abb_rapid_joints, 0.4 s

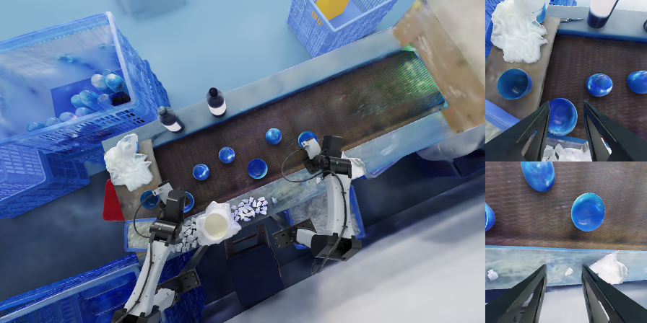R joints -31 94 83 -64 0 -37, 301 -488 182, 21 -12 -97, 10 -99 14, 51. L joints -34 102 83 -43 -24 -36, 400 123 179, 59 10 -80, 15 -99 -1, 49. Camera 293 -151 1026, 14 -6 -99, -38 -92 0
T_ROB_R: MoveAbsJ [-30.8,94.4,82.7,-64.5,-0.4,-37.5], vmax, fine, tool0;
T_ROB_R: g_MoveTo 50.6;
T_ROB_L: MoveAbsJ [-34.1,102.2,83.5,-42.9,-24.4,-36.2], vmax, fine, tool0;
T_ROB_L: g_MoveTo 49.4;

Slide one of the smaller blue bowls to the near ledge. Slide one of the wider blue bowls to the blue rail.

T_ROB_R: MoveAbsJ [-33.3,100.5,82.0,-58.9,2.8,-43.0], vmax, fine, tool0;
T_ROB_R: g_MoveTo 42.4;
T_ROB_L: MoveAbsJ [-38.0,114.3,92.4,-40.1,-30.4,-43.0], vmax, fine, tool0;
T_ROB_L: g_MoveTo 41.0;
